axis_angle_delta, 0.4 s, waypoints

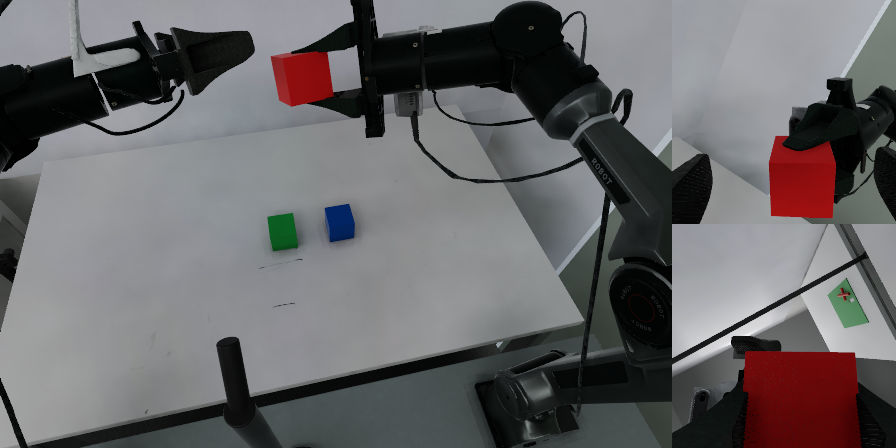R 304 -62 414, 34 91 -23, -47 -5 -88, 47. L 310 18 454, 32 -95 -4, -83 -30 47, 93. Camera -107 -14 700, 58 -11 -81, -19 -98 -1

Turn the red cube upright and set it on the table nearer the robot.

right position: -1.8 -0.7 -10.5; rotation: -0.91 -0.39 0.11 30.7; gripper: 0.1
left position: -1.1 3.2 -0.3; rotation: 0.07 0.71 -0.70 0.4; gripper: 9.3
